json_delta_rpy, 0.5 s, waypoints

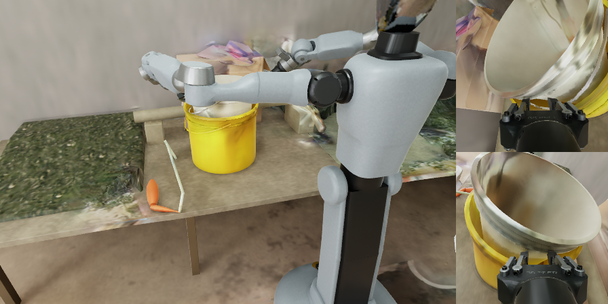R 560 255 307, 23 70 -68, 94 1 33, 36. L 533 562 313, 59 -44 -68, -79 -12 -61, 36. Camera -786 654 809, 84 -17 -51, -21 -98 -1

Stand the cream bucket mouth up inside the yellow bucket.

{"right": {"position": {"x": -9.0, "y": 12.1, "z": 0.3}, "rotation": {"roll": 0.8, "pitch": -0.2, "yaw": 1.3}}, "left": {"position": {"x": 0.8, "y": -10.7, "z": -5.2}, "rotation": {"roll": -0.4, "pitch": -0.4, "yaw": -1.4}, "grip": 0.36}}
